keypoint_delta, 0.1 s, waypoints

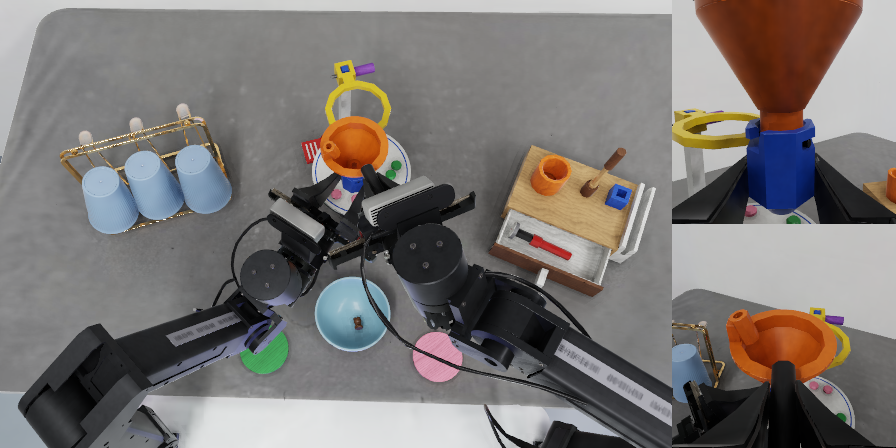R 31 626 299, -36 34 87, 92 -1 39, 15. L 6 727 356, 56 -15 81, 82 1 -57, 34. Camera 976, -2 93 37, 100 2 0

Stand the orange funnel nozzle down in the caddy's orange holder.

R491501497529499512503500498 L507500496459500530513501489
